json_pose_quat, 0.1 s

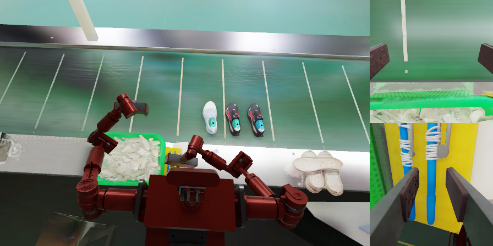R 252 88 37, 7 29 -95, -2 -95 -30, 28. L 503 316 181, 28 -1 -96, 0 -100 1, 94. Camera -109 26 1298, 46 1 -89, 5 -100 1
{"right": {"position": [0.252, 0.088, 0.037], "rotation": [0.150, -0.988, 0.017, -0.032], "gripper": 0.028}, "left": {"position": [0.503, 0.316, 0.181], "rotation": [0.005, 0.990, 0.000, 0.139], "gripper": 0.094}}

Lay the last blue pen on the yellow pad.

{"right": {"position": [0.251, 0.085, 0.044], "rotation": [0.149, -0.988, 0.016, -0.031], "gripper": 0.027}, "left": {"position": [0.503, 0.313, 0.180], "rotation": [0.006, 0.990, -0.002, 0.138], "gripper": 0.093}}
